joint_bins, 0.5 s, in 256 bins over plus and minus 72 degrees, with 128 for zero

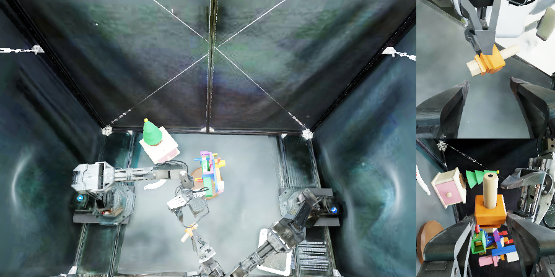R joints 39 41 -15 -93 94 39, -146 59 227, 80 60 7, 7 -21 98, 35. L joints 8 4 4 -45 83 68, -94 77 255, -69 -11 -71, -45 84 31, 49. Camera -217 19 1256, 44 -1 -90, 1 -100 2

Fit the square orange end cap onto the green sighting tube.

128 126 124 128 146 183 0 131 135 104 123 130 150 201
